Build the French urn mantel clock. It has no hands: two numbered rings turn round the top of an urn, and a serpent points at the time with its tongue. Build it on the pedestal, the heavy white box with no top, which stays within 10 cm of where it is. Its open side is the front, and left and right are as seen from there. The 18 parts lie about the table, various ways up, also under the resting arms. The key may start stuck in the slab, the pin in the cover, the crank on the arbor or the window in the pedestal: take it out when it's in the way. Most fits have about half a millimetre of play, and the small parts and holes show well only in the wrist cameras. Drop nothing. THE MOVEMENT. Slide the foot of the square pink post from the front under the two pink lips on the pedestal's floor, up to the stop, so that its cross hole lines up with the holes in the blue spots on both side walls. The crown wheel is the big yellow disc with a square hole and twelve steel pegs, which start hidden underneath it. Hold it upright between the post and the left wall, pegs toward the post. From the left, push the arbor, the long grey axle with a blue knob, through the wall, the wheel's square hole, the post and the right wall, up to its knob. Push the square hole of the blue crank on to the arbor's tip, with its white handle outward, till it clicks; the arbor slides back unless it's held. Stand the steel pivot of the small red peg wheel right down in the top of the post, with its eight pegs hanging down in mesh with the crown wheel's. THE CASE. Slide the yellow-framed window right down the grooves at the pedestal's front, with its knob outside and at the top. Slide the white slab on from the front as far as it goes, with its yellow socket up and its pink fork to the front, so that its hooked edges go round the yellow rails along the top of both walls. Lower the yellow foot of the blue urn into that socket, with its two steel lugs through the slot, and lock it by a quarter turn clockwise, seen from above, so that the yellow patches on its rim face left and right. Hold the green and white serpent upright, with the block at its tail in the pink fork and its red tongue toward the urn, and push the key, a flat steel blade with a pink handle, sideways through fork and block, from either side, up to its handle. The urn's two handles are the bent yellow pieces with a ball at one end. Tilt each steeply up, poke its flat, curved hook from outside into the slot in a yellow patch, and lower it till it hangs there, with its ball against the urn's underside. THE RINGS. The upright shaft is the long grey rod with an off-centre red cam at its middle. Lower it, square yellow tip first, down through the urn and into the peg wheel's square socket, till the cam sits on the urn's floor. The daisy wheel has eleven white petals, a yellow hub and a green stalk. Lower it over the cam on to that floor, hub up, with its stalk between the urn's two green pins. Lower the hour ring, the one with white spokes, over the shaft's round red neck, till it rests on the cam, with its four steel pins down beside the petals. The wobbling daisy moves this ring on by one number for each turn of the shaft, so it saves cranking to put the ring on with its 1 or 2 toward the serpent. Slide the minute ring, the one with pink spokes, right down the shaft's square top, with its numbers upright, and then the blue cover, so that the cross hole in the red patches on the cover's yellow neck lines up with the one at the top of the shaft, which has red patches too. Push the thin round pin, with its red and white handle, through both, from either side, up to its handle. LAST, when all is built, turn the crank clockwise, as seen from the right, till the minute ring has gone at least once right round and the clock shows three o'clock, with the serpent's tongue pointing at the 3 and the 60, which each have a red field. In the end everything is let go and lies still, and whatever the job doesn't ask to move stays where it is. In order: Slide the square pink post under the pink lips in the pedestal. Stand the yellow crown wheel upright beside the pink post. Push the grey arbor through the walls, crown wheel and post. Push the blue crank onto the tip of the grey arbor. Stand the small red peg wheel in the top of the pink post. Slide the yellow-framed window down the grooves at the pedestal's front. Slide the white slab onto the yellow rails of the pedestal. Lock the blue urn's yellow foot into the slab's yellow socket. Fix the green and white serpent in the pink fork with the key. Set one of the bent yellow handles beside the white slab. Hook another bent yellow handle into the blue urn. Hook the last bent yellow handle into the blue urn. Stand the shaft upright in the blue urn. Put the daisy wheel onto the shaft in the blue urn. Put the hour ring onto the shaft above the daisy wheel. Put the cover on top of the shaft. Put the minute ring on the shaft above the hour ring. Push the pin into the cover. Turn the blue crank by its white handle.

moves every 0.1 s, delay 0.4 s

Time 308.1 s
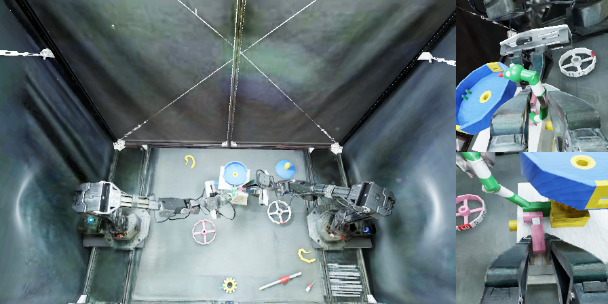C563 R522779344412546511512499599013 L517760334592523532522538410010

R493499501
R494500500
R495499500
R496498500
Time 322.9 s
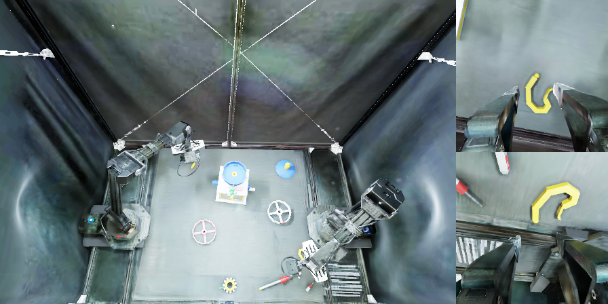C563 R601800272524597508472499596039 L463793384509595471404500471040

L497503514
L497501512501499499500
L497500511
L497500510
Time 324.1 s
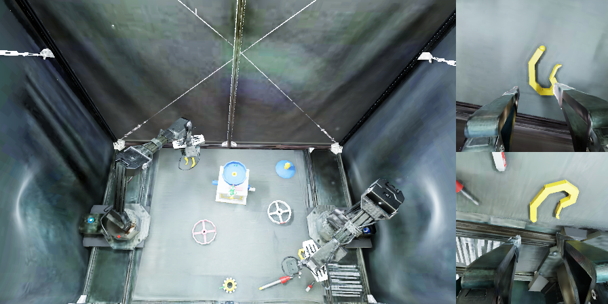C563 R602800272525597509472498596039 L462800395508596474404500471040

L500498500
L501497500
L501497500
L501497500
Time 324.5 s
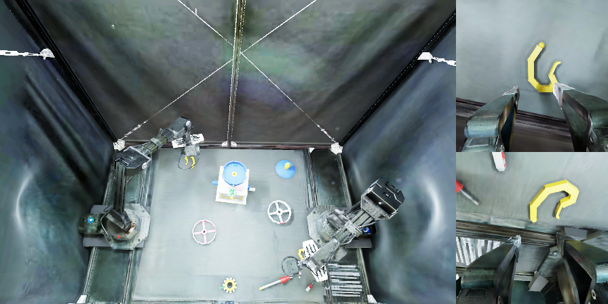C563 R602800272525597509472498596039 L462800396508596474405500470040

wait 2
R502511500500501500490 L502509498500502499490
R503519499500501500490 L504518497500503499490
R504521499500501500494 L504522495500502500494
R504518498 L503525492
R504516500 L502525490498502502500
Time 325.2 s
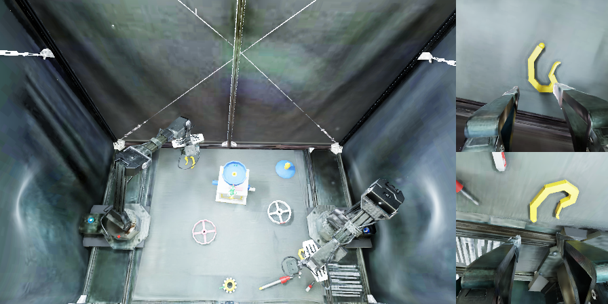C563 R602801272524597509472498596037 L462800396509596474405501470038

R504514500 L503523489498502502500
R503512500 L502521490498502502500
R503510501 L501519490497502502500
R503509501 L500519490497501502500
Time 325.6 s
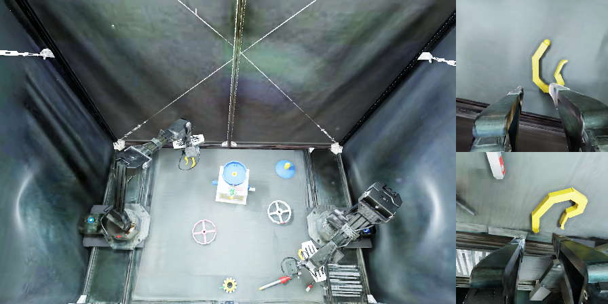C563 R603806272524597509472498596030 L463803397510597477404503471030

R503508501 L499518490497501502500
R503507501 L500517491
R503507501 L501516490
R502505501 L501513491
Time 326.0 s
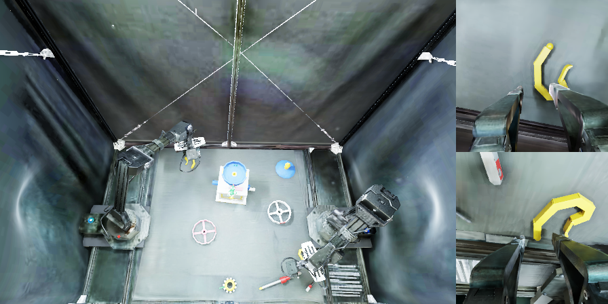C563 R604811272524597509473498596030 L463807396510597476404503472030

R502503501 L500512491
R502501501500500499487 L499510492498501502487
R502501500500500499487 L499511492498501502487
R501501501500500500493 L500510492498501501493
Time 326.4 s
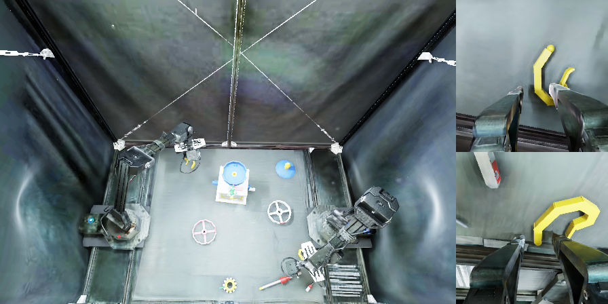C563 R604813272524597509473498596030 L464810396510597476404503472030

L499510492
L500507494
L500504497
R500500500500500500482 L500502498500500501482
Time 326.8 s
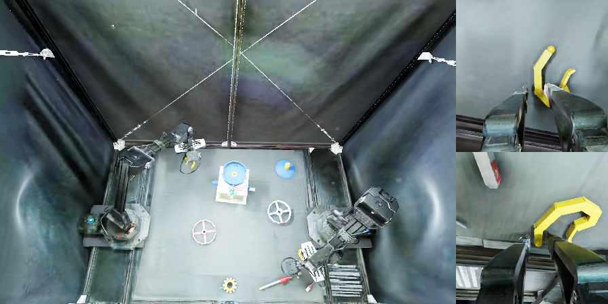C563 R604814272524597508473498596018 L464810395510597476404503472018

R500500500500500500482 L500501499500500500482
R500499500500500500492 L500501499500500500493
R500500500500500500492 L500500500500500500493
R500499499500500500492 L500500500500500500493
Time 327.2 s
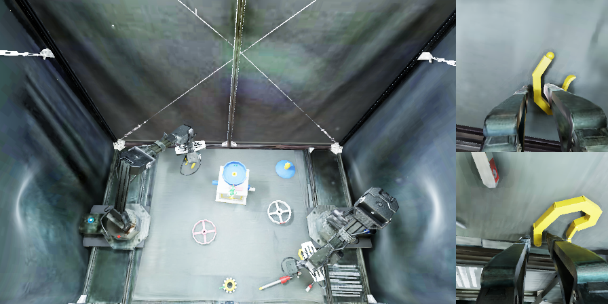C563 R605814272525597509473498596013 L464812394509596475404501473013

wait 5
R497486499 L506484501501501499493
R494472498 L512468503503503497493
R482464497502500503492 L528457506507506492493
R471462497504501505492 L541451510512508487493
R466468499505502505492 L544454509513509485493
R463473500505502506492 L543458507512509485493
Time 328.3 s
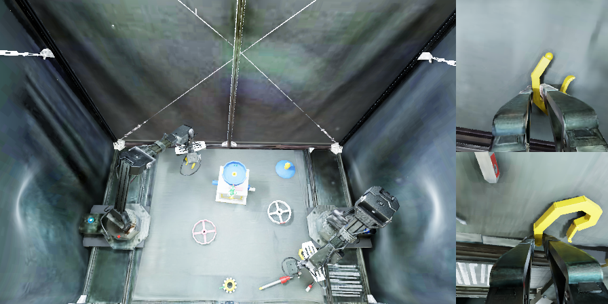C563 R605811272525596509472498596008 L464812393508596474404501474008

R464478501505502506492 L539462507511508487493
R464480502506503506492 L538461507511507487493
R463482504507503506492 L538461506511507486493
R464482504506503505492 L538460505511507486493
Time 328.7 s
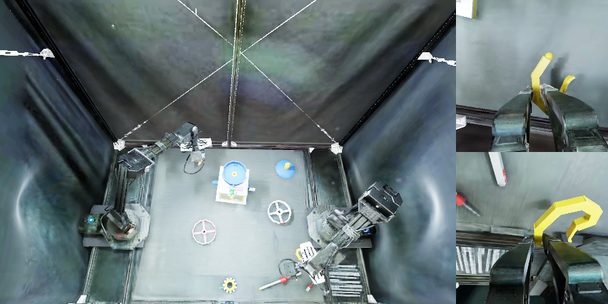C563 R597799271521597513472493596008 L475801394517597482402514484008

R463481505506504506492 L538460503512507486493
R463481507507505506492 L538459501512507486493
R464481507507504506492 L538457501511507486493
R476488505504503504492 L537455499511507486493
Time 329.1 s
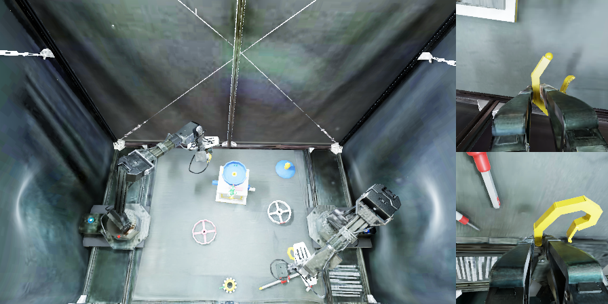C563 R585793272514597520474484595008 L487793394528595489404527495008

R487494503502502503492 L536455498511506486493
R493497502 L536454498511506486493
R495498501 L535452496511506486493
R496498500 L534452494511506486493
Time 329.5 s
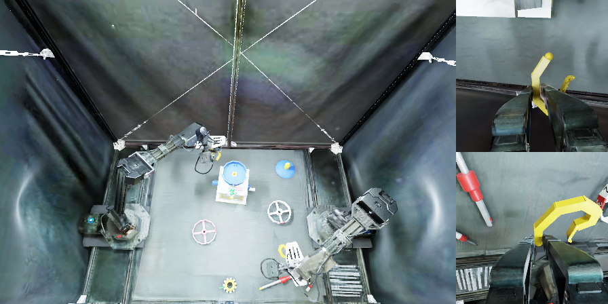C563 R574787273510596527479476595008 L499784393539592496408539507008

R496498500 L533450494511506485493
R496498500 L524459497508504489493
R497499500 L522459496508504489493
L524453495509505487493
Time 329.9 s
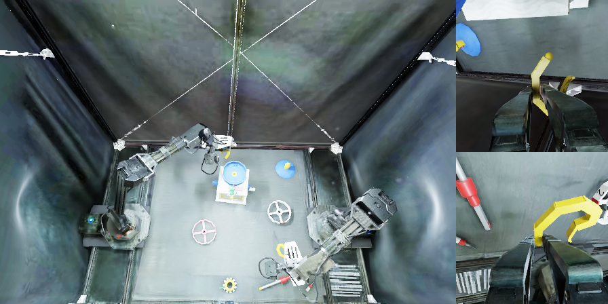C563 R572786274508596528479474594008 L510775391550586501415549519008

L528448491510505486493
L522457492508504489493
L520456492508504488493
L521452491508504487493
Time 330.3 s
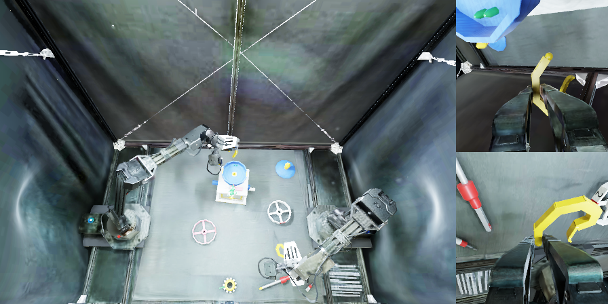C563 R571786274508596528480474595008 L518767388559581504422555529008

L523445489509504486493
L518454490507503489493
L518454489508504488493
L519451489508504487493
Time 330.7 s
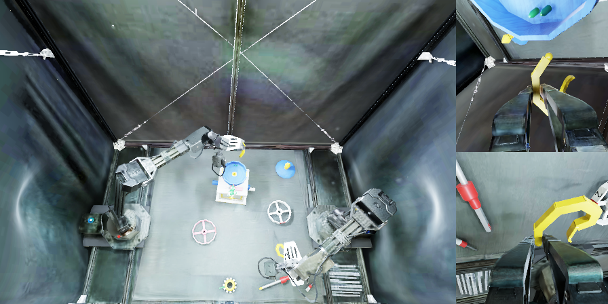C563 R571786274508596528480474595008 L525758385567574507430560538008

L521444487509504485493
L516453488507503488493
L515452488508503487493
L517448488509503486493
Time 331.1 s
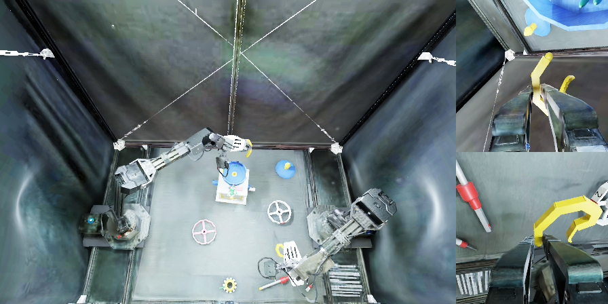C563 R571786274508596528481474595008 L532749381574566508438564546008

L519443486509504484493
L513452488507503487493
L513453489507502487493
L515448489508502485493
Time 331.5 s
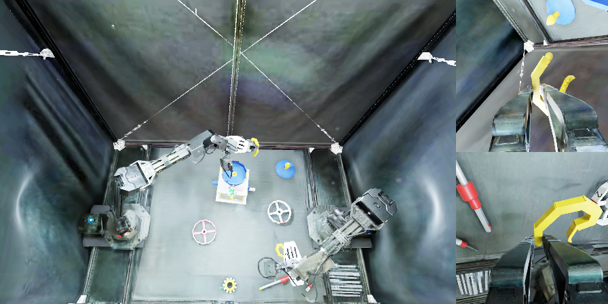C563 R571786274508596528481474595008 L538740376581557509448566554008

L517445486509502483493
L519445484510502482493
L517447486510502483493
L515451488508501484493
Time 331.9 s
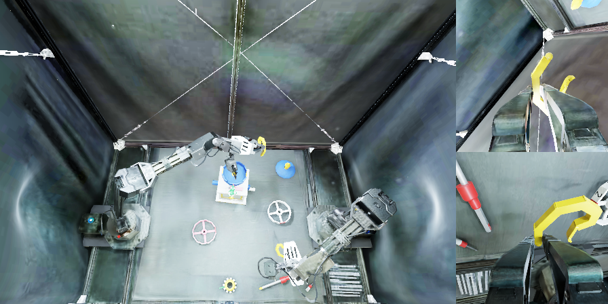C563 R571786274508596528481474595008 L544731372588547509458566562008

L510463493505500488493
L508468495505499489493
L508474497505499491493
L507475498504499491493
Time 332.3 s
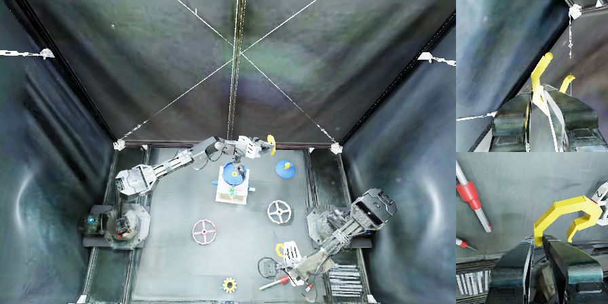C563 R571786274508596528481474595008 L551718367594531510471565571008

L506476498503499492493
L505478499503499492493
L505479499503499493493
L505479498503499493493
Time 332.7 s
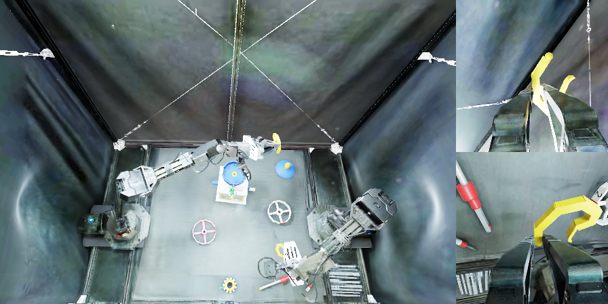C563 R571786274508596528481474595008 L554712365597522512476563574008

L504479498503499494493
L503479499502500494493
L501482500502500495493
L500485501501500496493
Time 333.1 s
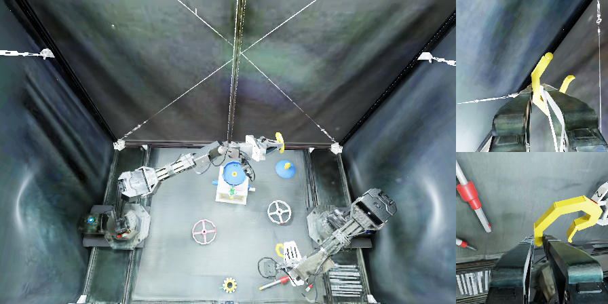C563 R571786274508596528481474595008 L556709363598516513480561576008

L499487502500499497493
L499486502500499497493
L499486502500499496493
L499490502
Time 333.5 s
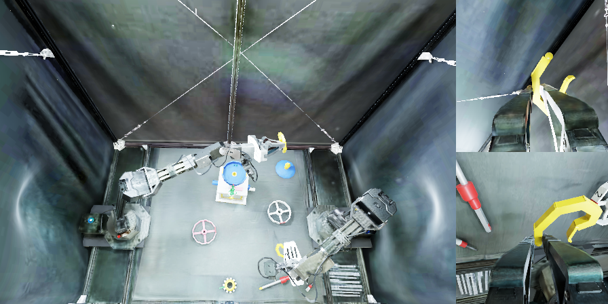C563 R571786274508596528481474595008 L557707362598513513482560578008

L499494500
L499496501
L499496501
L499497500
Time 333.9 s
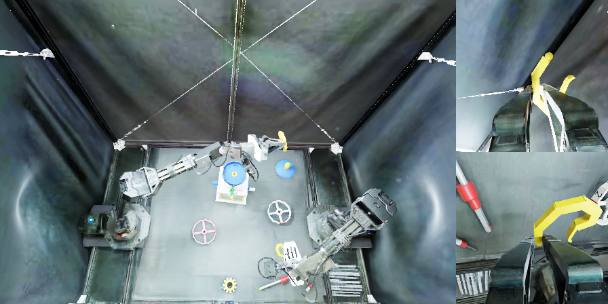C563 R571786274508596528481474595008 L557705363599511513483561578008

L499498501
hold
hold
hold
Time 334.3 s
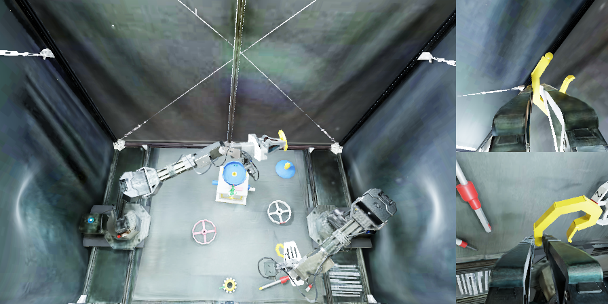C563 R571786274508596528481474595008 L557704363599510513483561578008

hold
L507488497504498494493
L515477493509495487493
L520477492511492484493
L523483492511490485493
L519491499510487487493
L516498505510484489493
L513506507509481492493
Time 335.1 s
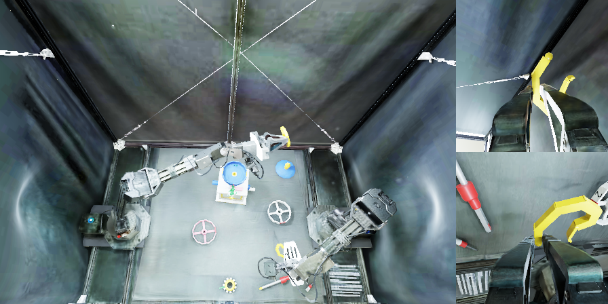C563 R571786274508596528481474595008 L560697363598499519485556581008

L510513509505479494493
L506519509503478497493
L503524508503478500493
L500528507502478503493
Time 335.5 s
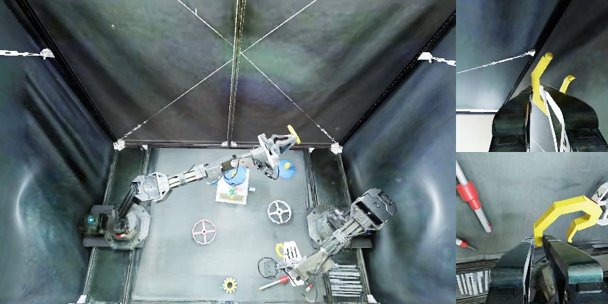C563 R571786274508596528481474595008 L565693363593481530482548586008

L498531505502478505493
L495535503501479508493
L494537501501480509493
L492538499500481511493
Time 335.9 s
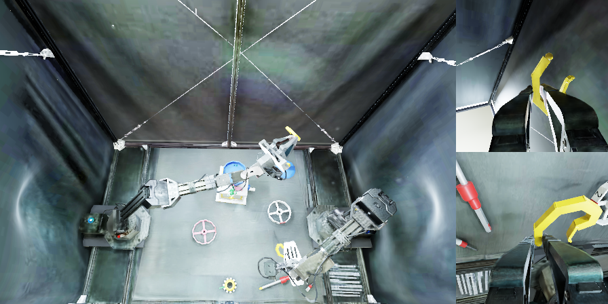C563 R571786274508596528481474595008 L567698367581474553461544581008

L491540496500481513493
L490541494499483514493
L489541492498484515493
L493527493499490510493
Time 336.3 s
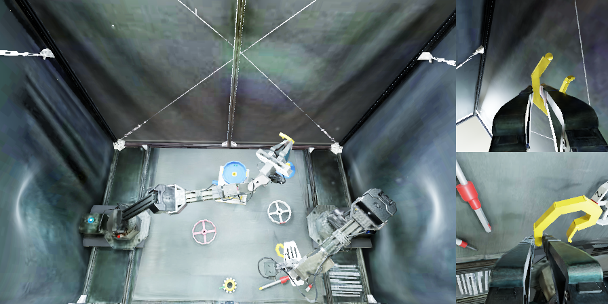C563 R571786274508596528481474595008 L565711370564481575435538565008

L492525492499491511493
L489530492499489513493
L492525493499492511493
L492526489498492512493
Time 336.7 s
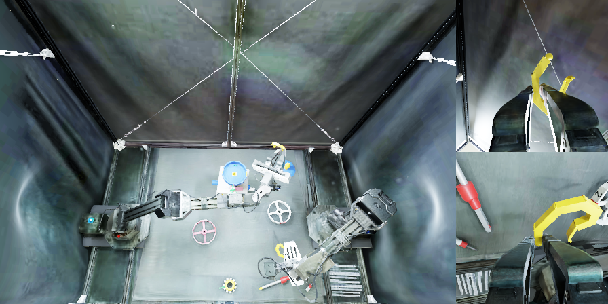C563 R571786274508596528481474595008 L561724369550492586418529550008

L489529487498491514493
L491524490499493512493
L490525487499493513493
L488528485498492515493
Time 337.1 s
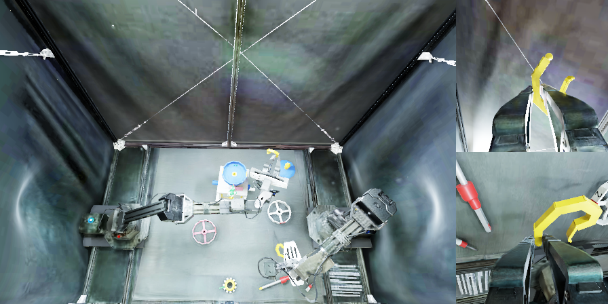C563 R571786274508596528481474595008 L557735367538503592409518537008

L491523487498494512493
L491522486498495512493
L490521486498495513493
L489521488498495513493
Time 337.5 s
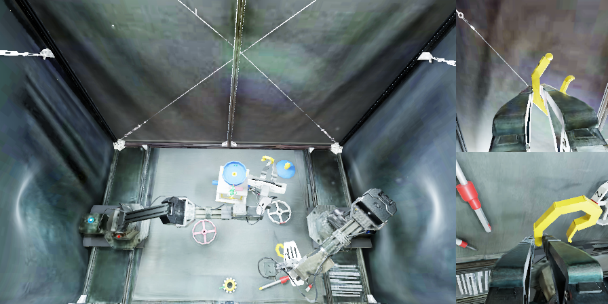C563 R571786274508596528481474595008 L552745363527512595404505527008

L494514490499498509493
L495511492500499508493
L495510493500498508493
L495512493500498508493
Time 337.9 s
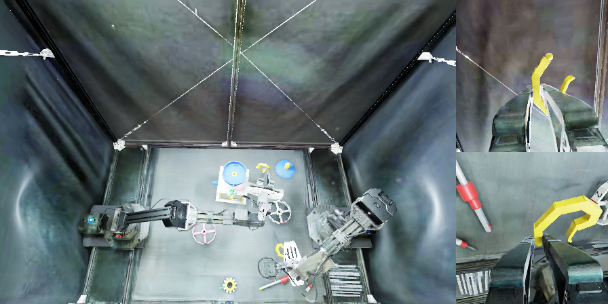C563 R571786274508596528481474595008 L548754359517520596402492519008

L496510493500499507493
L497507492501500506493
L497507494501500506493
L497508493501500506493
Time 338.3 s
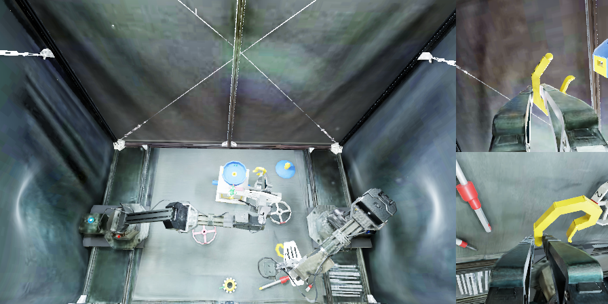C563 R571786274508596528481474595008 L545758357511524596402484515008

L497509495500499507493
L498508496501500507493
L500504497501500504493
L502501497502501502493
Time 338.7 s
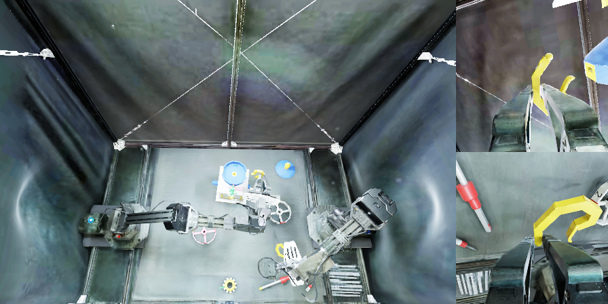C563 R571786274508596528481474595008 L543760355508527596403481514008

L502501498502501502493
L502500498502502502493
L502499498502502502493
hold
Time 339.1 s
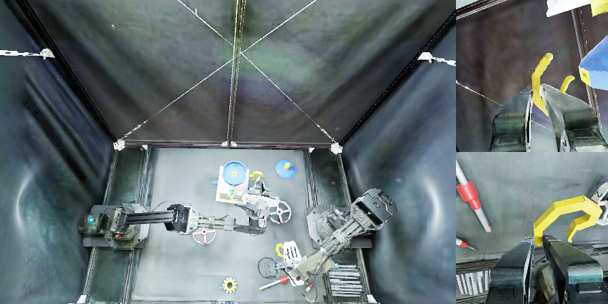C563 R571786274508596528481474595008 L542763354505528596404477512008

hold
hold
hold
L499498501
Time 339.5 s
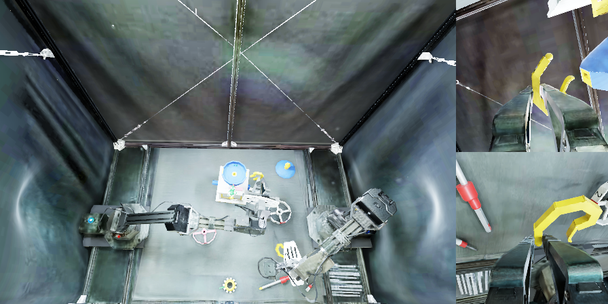C563 R571786274508596528481474595008 L543763353506527596404476513008

L499498501
L500497500
L500495500
L500496500
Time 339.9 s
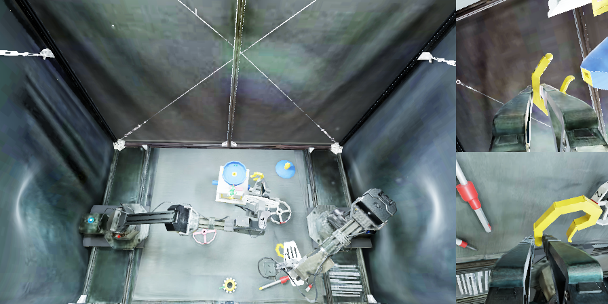C563 R571786274508596528481474595008 L543763353506527596404475513008

L499497501
L496496502
L494496501
L493497502500499499493
L492498503
L494500503
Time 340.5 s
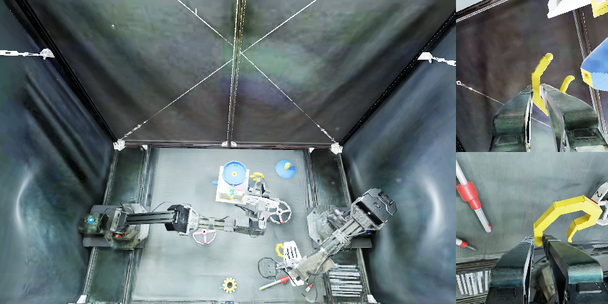C563 R571786274508596528481474595008 L543763353506527596404474514008

L496501502
hold
hold
hold
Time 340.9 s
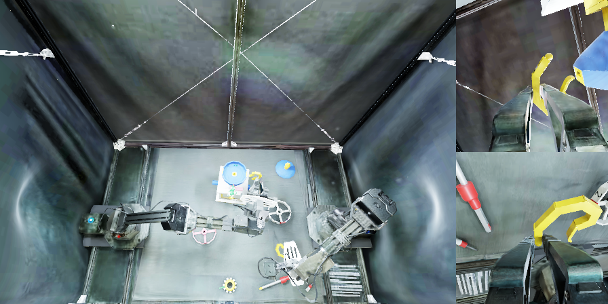C563 R571786274508596528481474595008 L540762353506527596404474513008

hold
hold
hold
hold
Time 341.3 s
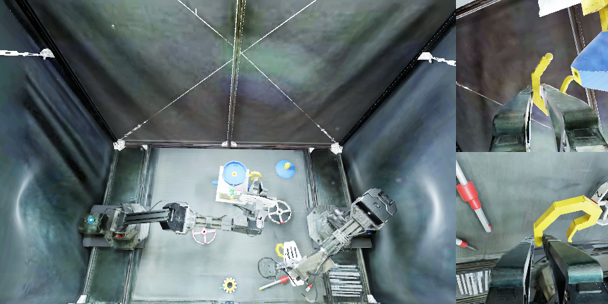C563 R571786274508596528481474595008 L540762353506527596404474513008

hold
L499499501501500499493
L499500501
L499500501501500500493
L498501501
L497501501500499502493
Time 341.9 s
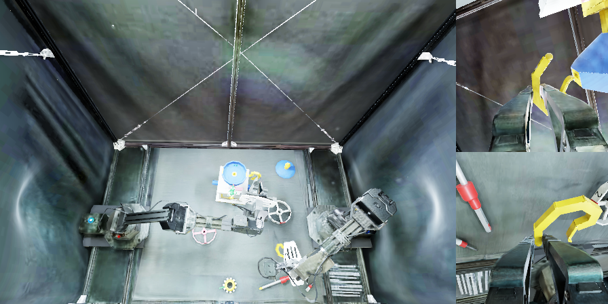C563 R571786274508596528481474595008 L540763353506526596404475513008

L497500501
L497499501
L497500501500500502493
L497501501
